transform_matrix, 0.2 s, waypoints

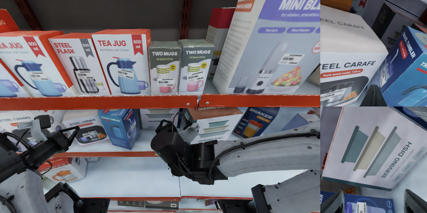R 236 -11 511, 95 15 -27, -17 -48 -86, 61. L 212 342 529, 94 -28 -20, -16 -88 45, 0. Camera -76 12 883, 77 1 -64, 1 -100 -1
right matrix: 0.259 -0.166 0.952 0.236 -0.865 -0.477 0.152 -0.011 0.429 -0.863 -0.267 0.511; gripper: 0.061
left matrix: 0.298 -0.164 0.940 0.212 0.386 -0.880 -0.276 0.342 0.873 0.445 -0.199 0.529; gripper: 0.000

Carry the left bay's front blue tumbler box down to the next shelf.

right matrix: 0.193 -0.145 0.970 0.244 -0.910 -0.396 0.122 0.016 0.367 -0.907 -0.208 0.508
left matrix: 0.324 -0.223 0.919 0.218 0.455 -0.815 -0.359 0.334 0.829 0.534 -0.163 0.513
